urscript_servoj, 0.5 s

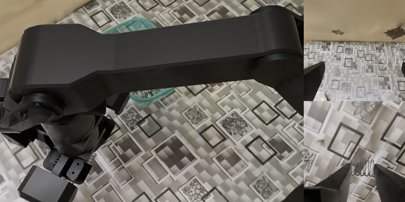R joints 50 142 129 -75 1 24, 317 58 40, 3 2 -100, 42 -91 0, 24. L joints -1 70 75 -45 0 -1, 352 305 289, 77 -1 -63, 0 -100 1, 86. Camera 130 88 540, 35 -29 -89, -64 -77 0
servoj([0.8687, 2.4725, 2.2513, -1.3148, 0.0167, 0.4271]) # right
rq_move(183) # right
servoj([-0.0150, 1.2165, 1.3143, -0.7839, 0.0002, -0.0176]) # left
rq_move(0) # left

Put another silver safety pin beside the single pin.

servoj([0.8690, 2.4790, 2.1779, -1.2328, 0.0166, 0.4365]) # right
rq_move(182) # right
